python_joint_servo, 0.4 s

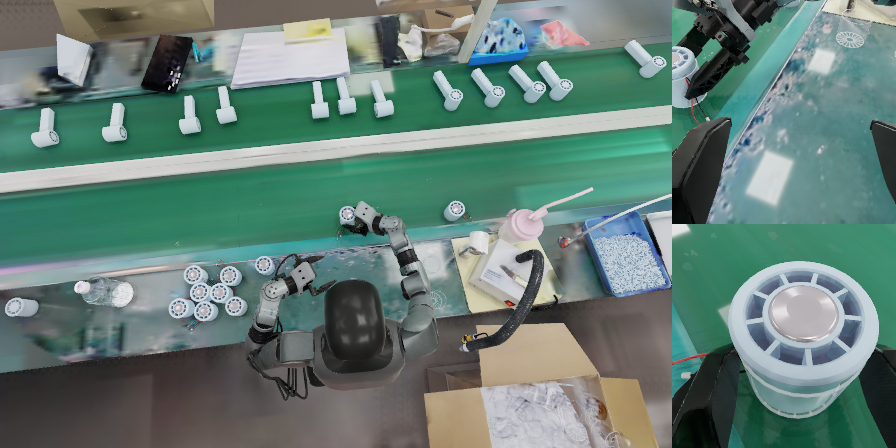R joints -54 -18 12 33 3 20 53, 383 -23 36, 40 76 -51, 87 -50 -5, 56. L joints -6 39 18 -56 -35 58 -54, 196 61 142, 35 -87 -35, -92 -38 2, 72. Camera 25 45 1111, 30 -2 -95, -8 -100 0
right.servo_j([-0.942, -0.309, 0.217, 0.571, 0.053, 0.358, 0.930])
right.gripper.move(0.056)
left.servo_j([-0.110, 0.684, 0.313, -0.971, -0.603, 1.015, -0.936])
left.gripper.move(0.072)

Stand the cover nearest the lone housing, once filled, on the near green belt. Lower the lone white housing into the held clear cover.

right.servo_j([-0.969, -0.238, 0.188, 0.718, 0.029, 0.294, 0.779])
right.gripper.move(0.046)
left.servo_j([-0.104, 0.719, 0.306, -0.958, -0.657, 0.988, -0.893])
